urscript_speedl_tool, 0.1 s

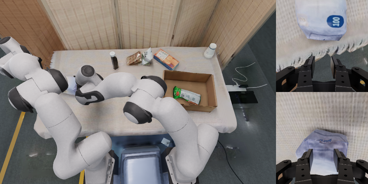R -410 991 588, -45 85 26, -10 24 -97, 35. L -690 979 654, 8 100 -2, -26 0 -97, 28. Camera 1108, 0 88 47, 100 0 0

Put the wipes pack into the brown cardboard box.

speedl(in_tool([0.060, 0.031, 0.096, -0.01, 0.02, 0.00]), a=5) # right
rq_move(150) # right
speedl(in_tool([-0.005, 0.002, 0.112, 0.00, 0.00, 0.00]), a=5) # left
rq_move(170) # left
